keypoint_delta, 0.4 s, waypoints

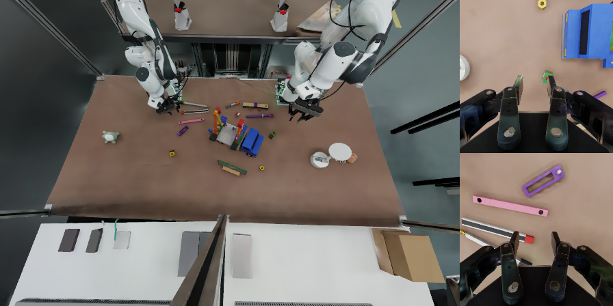R -397 896 607, 8 100 5, -94 9 -33, 50. L 352 687 419, -9 98 -18, -90 0 44, 32. Camera 1053, 0 95 31, 100 0 0

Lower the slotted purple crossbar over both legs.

R454506464509497487510499540 L500500500
